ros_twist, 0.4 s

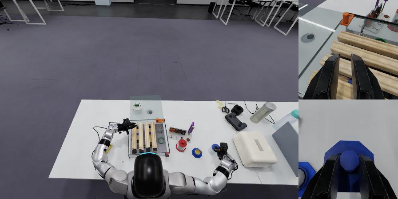R 225 -490 106, 75 -12 -65, -16 -99 -1, 18. L 383 87 162, 37 -85 -38, -91 -41 1, 13. Camera -108 13 1027, 65 -3 -76, -3 -100 2

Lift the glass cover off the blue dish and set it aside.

right_twist: {linear: {x: 0.002, y: 0.001, z: -0.032}, angular: {x: 0.00, y: 0.00, z: 0.00}}
right_gripper: {position: 0.000}
left_twist: {linear: {x: 0.000, y: 0.000, z: 0.000}, angular: {x: 0.00, y: 0.00, z: 0.00}}
left_gripper: {position: 0.012}
